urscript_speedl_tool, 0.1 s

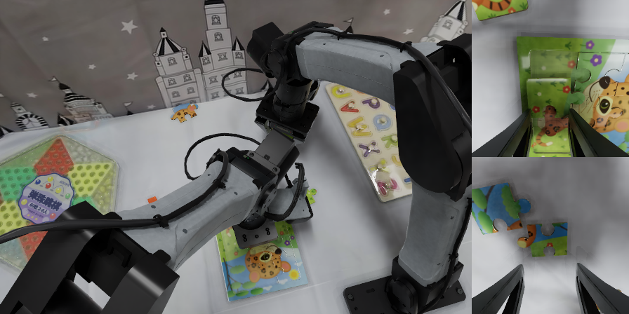R 95 650 374, 0 100 -1, 89 0 -45, 54. L 33 662 185, 12 99 2, 25 -1 -97, 38. Camera 684, 0 90 44, 100 0 0

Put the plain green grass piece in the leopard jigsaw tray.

speedl(in_tool([0.000, 0.000, 0.000, 0.00, 0.00, 0.00]), a=5) # right
rq_move(113) # right
speedl(in_tool([0.000, 0.000, 0.000, 0.00, 0.00, 0.00]), a=5) # left
rq_move(189) # left
